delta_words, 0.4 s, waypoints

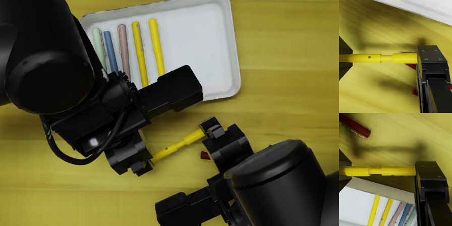R 57 623 -16, -24 88 40, -41 -47 78, 13. L -54 617 -69, 21 88 -42, 41 -47 -78, 12. Camera 698, -2 100 2, 100 2 0

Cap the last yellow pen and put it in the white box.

R left 11 down 1 near 6 tipaway 0 close 13 L right 0 tipaway 0 close 12
